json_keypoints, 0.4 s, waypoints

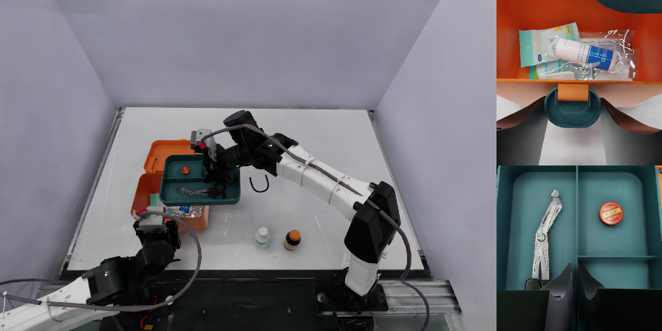R 280 111 222, -3 86 -50, 100 3 -2, 2. L 185 232 106, 94 0 -33, 0 -100 2, 49. Camera -96 9 839, 56 -2 -83, -2 -100 2
{"right": {"points": [283.9, 7.4, 281.8, 269.2, 110.8, 221.8, 291.1, 111.4, 221.4]}, "left": {"points": [72.4, 232.0, 146.3, 185.6, 197.1, 106.9, 185.4, 266.0, 105.5]}}

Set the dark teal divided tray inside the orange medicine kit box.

{"right": {"points": [284.2, 90.5, 266.5, 278.1, 194.1, 205.4, 298.1, 193.7, 206.0]}, "left": {"points": [71.7, 233.4, 145.8, 184.5, 220.9, 105.0, 184.6, 246.1, 105.2]}}
